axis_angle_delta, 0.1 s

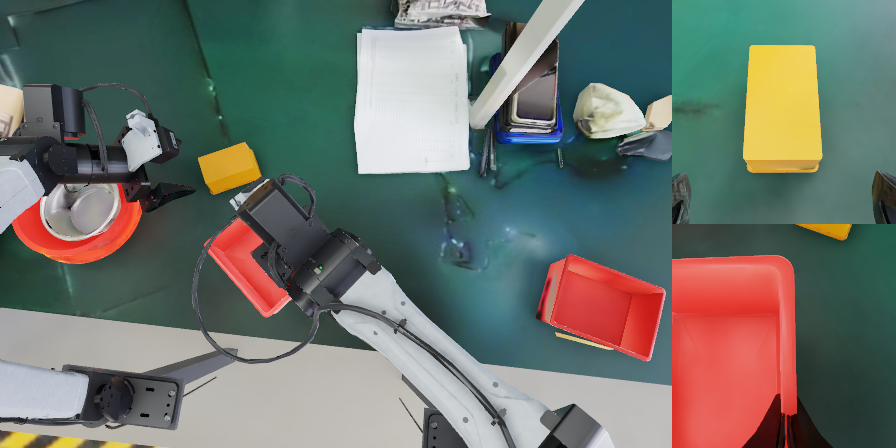R 280 60 128, 25 39 -89, 76 -65 -8, 3. L 390 251 95, 32 -63 -71, -89 -45 0, 89. Camera 176 -39 750, 21 2 -98, 11 -99 0

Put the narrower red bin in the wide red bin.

right position: -0.7 -4.9 1.0; rotation: -0.11 0.19 -0.98 10.5; gripper: 0.0
left position: 0.0 0.0 0.0; gripper: 9.0
